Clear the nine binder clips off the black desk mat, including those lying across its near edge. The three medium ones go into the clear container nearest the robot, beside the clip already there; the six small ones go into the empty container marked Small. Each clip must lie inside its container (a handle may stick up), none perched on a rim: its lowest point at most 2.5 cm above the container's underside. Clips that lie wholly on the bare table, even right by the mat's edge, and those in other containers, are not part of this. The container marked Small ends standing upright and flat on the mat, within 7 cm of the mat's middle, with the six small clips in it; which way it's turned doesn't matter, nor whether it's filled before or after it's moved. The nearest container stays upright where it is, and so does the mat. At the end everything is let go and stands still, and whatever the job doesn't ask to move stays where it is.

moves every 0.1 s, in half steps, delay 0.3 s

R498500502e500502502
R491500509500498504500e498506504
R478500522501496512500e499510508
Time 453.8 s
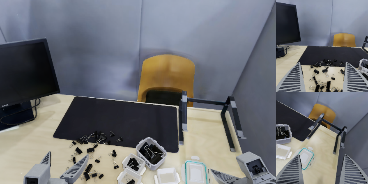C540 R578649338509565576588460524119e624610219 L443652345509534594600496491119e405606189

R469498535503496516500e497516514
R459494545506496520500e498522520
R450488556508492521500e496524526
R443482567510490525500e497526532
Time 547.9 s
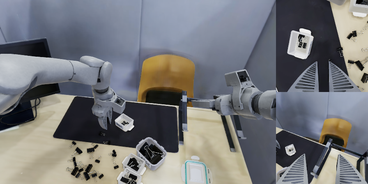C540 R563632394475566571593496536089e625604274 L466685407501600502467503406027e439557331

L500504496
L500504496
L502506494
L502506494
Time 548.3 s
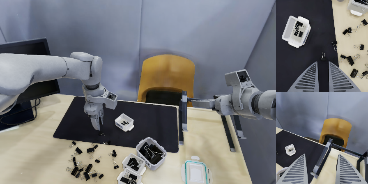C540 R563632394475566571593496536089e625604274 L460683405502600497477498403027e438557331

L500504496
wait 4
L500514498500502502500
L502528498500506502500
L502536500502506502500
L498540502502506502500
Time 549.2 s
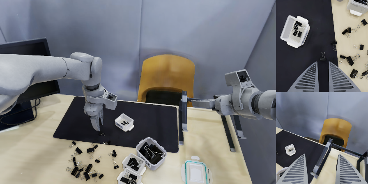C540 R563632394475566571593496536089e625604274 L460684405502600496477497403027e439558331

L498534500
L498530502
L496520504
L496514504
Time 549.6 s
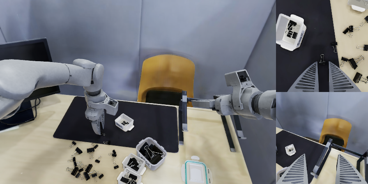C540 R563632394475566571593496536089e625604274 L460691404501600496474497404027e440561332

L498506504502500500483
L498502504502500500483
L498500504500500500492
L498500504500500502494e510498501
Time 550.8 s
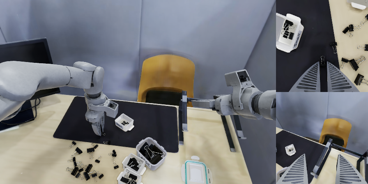C540 R563632394475566571593496536089e625604274 L460691403501600496472497404017e440561332

L498492504
L498496504
L498496504
L498496504
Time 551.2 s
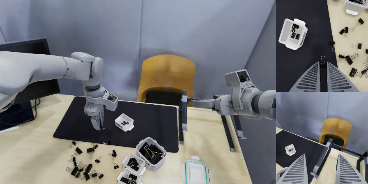C540 R563632394475566571593496536089e625604274 L460683404501600497472497404017e439556331

L498496504
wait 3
L515490513504506500490
L532480526510512497490
L551482538516522497490
L560490543518526499490
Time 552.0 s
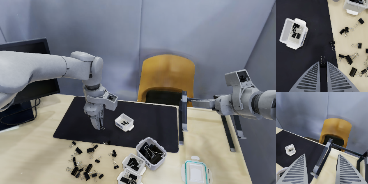C540 R563632394475566571593496536089e625604274 L460683404501600497473498404017e439555330

L544496527512518499490
L544500527512518499490
L555502538516524501490
L546504524510520499490
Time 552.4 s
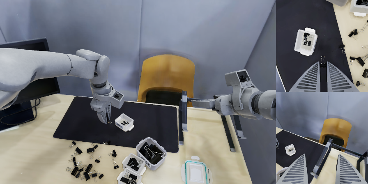C540 R563632394475566571593496536089e625604274 L469680411503600507461508408017e441554330

L544508523510518501490
L551510534516522501490
L550518526512520501504
L535522517508514501500
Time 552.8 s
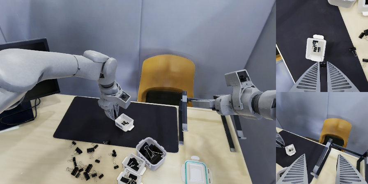C540 R563632394475566571593496536089e625604274 L478679417505599515450516415017e444555331

L521528506504508502490
L510532497
L504530496
L502526496500502500504
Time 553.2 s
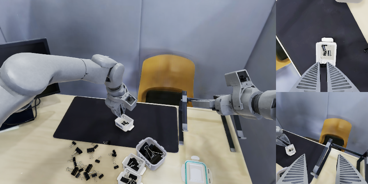C540 R563632394475566571593496536089e625604274 L485681423506597523442522422017e448558331

L500516496500502500514
L500508496500502502506
L500506498
L500504498
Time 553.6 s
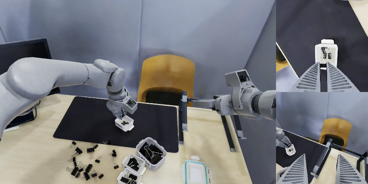C540 R563632394475566571593496536089e625604274 L486685423507597523442523422017e449560332

L498504498
L498504498
hold
L500488498
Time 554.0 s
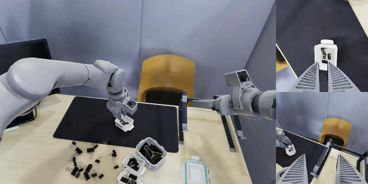C540 R563632394475566571593496536089e625604274 L486686422506597523441522422022e449560332

L500472498
L493458487500500500506
L488456471500500498506
L490470481500500498505
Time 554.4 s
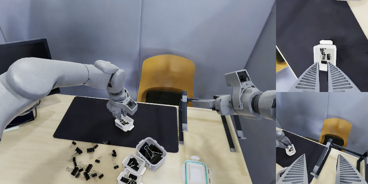C540 R563632394475566571593496536089e625604274 L486685422506597523441522423022e449559332

L496484498
L500494502
hold
hold
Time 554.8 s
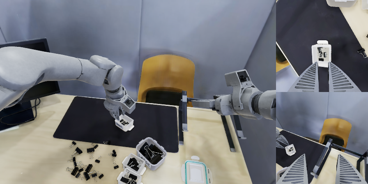C540 R563632394475566571593496536089e625604274 L484680418506597523440522423027e444553330

hold
hold
hold
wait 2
L498502496498494498500e500498500
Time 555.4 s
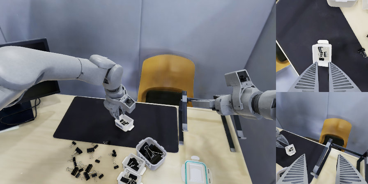C540 R563632394475566571593496536089e625604274 L484679418506597523440522423027e444553330

L491504485494480496500e498496498
L480508472490464497500e496494498
L472514450484454495500e494492498
L464520431478446496500e494492496
L457520415476444500500e494492496
L461518409474450502500e494492496
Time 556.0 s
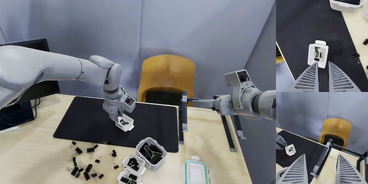C540 R563632394475566571593496536089e625604274 L482680415506598519452520414027e444552330

L469512416478462504500e496494498
L480508445486476503500e498496498
L490502477494490502500e500498500
L496500496
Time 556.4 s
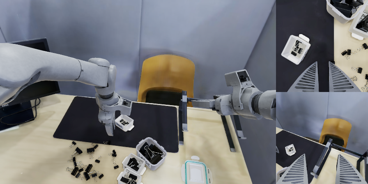C540 R563632394475566571593496536089e625604274 L474685397504600501491502400027e443550329

hold
hold
hold
L500512500
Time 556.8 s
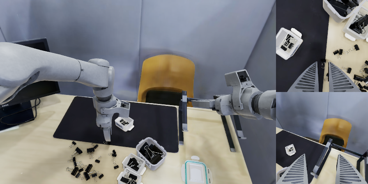C540 R563632394475566571593496536089e625604274 L472685392503600497499497400027e442550329

L500526500
L500536500
L500538498
L502534498
L502528500
L500520502
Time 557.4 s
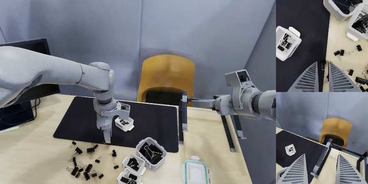C540 R563632394475566571593496536089e625604274 L472690392502600497499497400027e443553330

L500516502
L502510502500500500482
L502506500500500500482
L502502500500500500493
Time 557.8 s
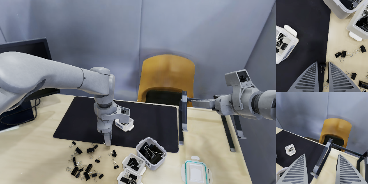C540 R563632394475566571593496536089e625604274 L472694392502600497499497400027e444556331

L500502500500500500494
L500504500500500500494
L500504498500500500494
L500486498
L500470500
L498440502
L498420502
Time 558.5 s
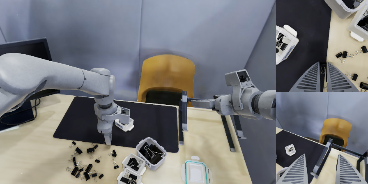C540 R563632394475566571593496536089e625604274 L472695392502600497499497400017e444556331

L500444504
L500478506
L500496500
hold
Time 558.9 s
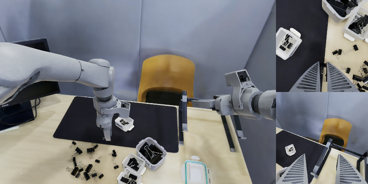C540 R563632394475566571593496536089e625604274 L472684391502600497499497400017e442550329

hold
L510488519506490500490
L521478536512482497490
L526482552514474495504
L526492556516470495500
L526504554516470495500
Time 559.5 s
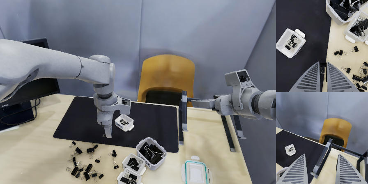C540 R563632394475566571593496536089e625604274 L474681394503600500504499400017e443548329

L528506552514470495490
L526508554513470493490
L528510552513470493504
L526512550513470491500
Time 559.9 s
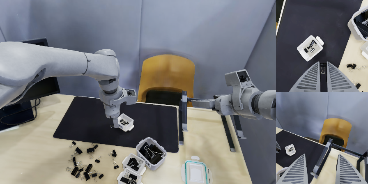C540 R563632394475566571593496536089e625604274 L480678406507599512525510404017e445550329

L528514550511472491500
L519520541509478491490
L516524529508482493490
L507530513504490498504
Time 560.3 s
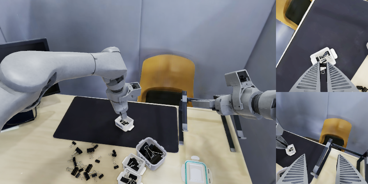C540 R563632394475566571593496536089e625604274 L486678416509597523543517411017e448555331

L502534500
L502528496
L502522500500500498490
L500514502500500500514
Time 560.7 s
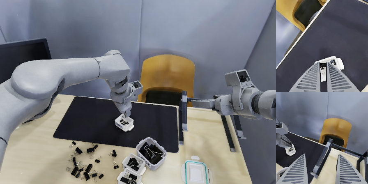C540 R563632394475566571593496536089e625604274 L488682423510595530555520419017e451561332

L498508500500500500506
hold
hold
hold
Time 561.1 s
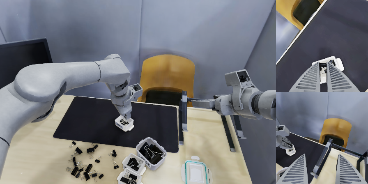C540 R563632394475566571593496536089e625604274 L489685422511595530555519419021e451563332

hold
hold
L500486502
L498468502
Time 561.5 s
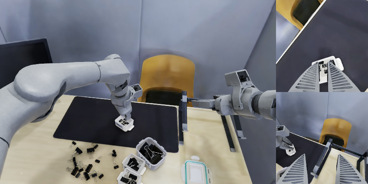C540 R563632394475566571593496536089e625604274 L489685422511595530555519419022e451563332

L498458502
L498458500
L502472500
L502486500
L502494498
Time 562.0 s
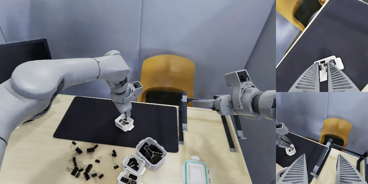C540 R563632394475566571593496536089e625604274 L488680422510595530555520419022e451560332

L502496498
L502496500
L500496500
hold
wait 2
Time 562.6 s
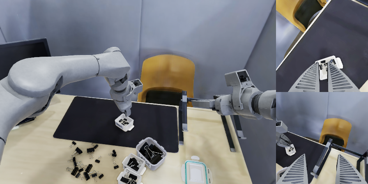C540 R563632394475566571593496536089e625604274 L489678422510595530555520419022e450559332

hold
L479482488494500502538
L458466475488500503538
L434450473484500505522
L423442468482500505505
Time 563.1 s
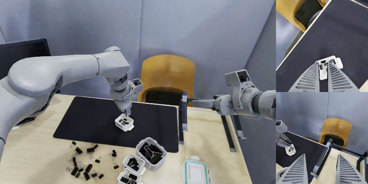C540 R563632394475566571593496536089e625604274 L488678421511595529555518419030e450558331

L421434470484500505500
L423434468484500505500
L425436468482500505500
L425438470482500505500e509466485
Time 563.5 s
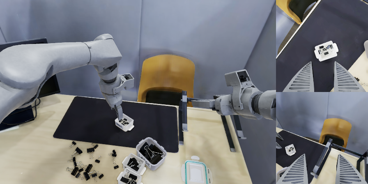C540 R563632394475566571593496536089e625604274 L476669414508598516554509416059e448551330

L440444479488500505500
L453448486492502505500
L471472494
L490490505
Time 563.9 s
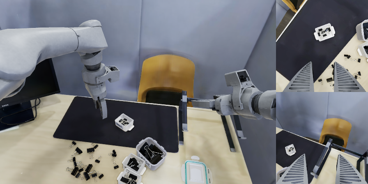C540 R563632394475566571593496536089e625604274 L461658405505600502555499416059e447544327

L496500504
L494500504
L494500504
L494500504
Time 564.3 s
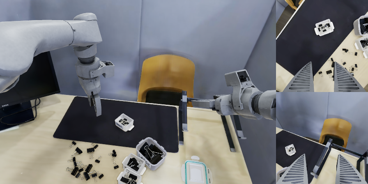C540 R563632394475566571593496536089e625604274 L457653403504600499555497416059e447541326

L496500504
hold
hold
hold
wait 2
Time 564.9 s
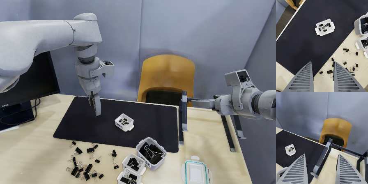C540 R563632394475566571593496536089e625604274 L457653404504600499554497416059e447541326

hold
hold
hold
hold
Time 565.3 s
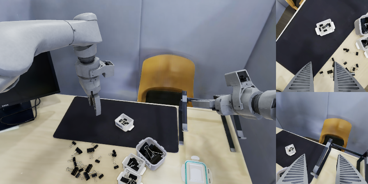C540 R563632394475566571593496536089e625604274 L457653404503600499554498416059e447541326

hold
hold
hold
hold
